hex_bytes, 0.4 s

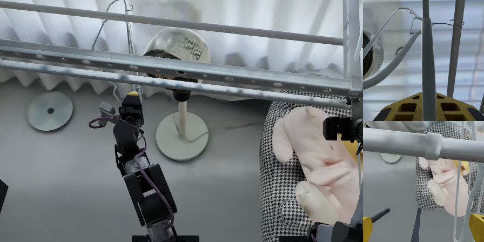R 458 1127 519, 1 88 48, 100 -1 0, 94. L -146 1230 678, 8 1 100, -1 -100 1, 6. Camera 1445, 0 90 43, 100 0 0

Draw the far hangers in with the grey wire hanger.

80080080080080080000063C7E27D185771F7FFFFF
